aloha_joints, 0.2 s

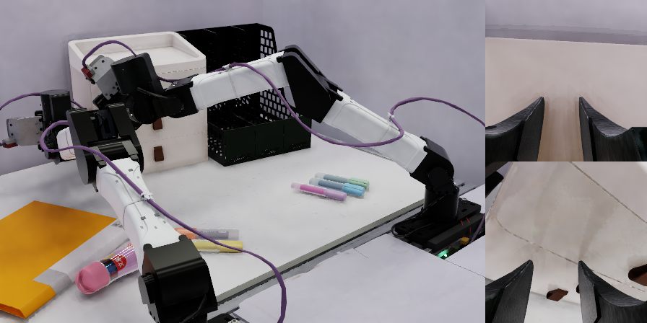R joints 42 150 133 0 52 -21, 583 21 156, 96 -21 -18, -7 -82 57, 42. L joints -12 162 135 21 13 -88, 713 75 117, 90 -43 -10, 9 -5 99, 32. Camera -589 723 580, 69 -62 -37, -66 -75 0
[-0.215, 2.825, 2.352, 0.369, 0.226, -1.543, 0.40, 0.728, 2.615, 2.323, 0.000, 0.913, -0.366, 0.51]

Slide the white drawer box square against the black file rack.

[-0.212, 2.823, 2.350, 0.368, 0.228, -1.540, 0.39, 0.730, 2.605, 2.316, 0.012, 0.903, -0.369, 0.52]
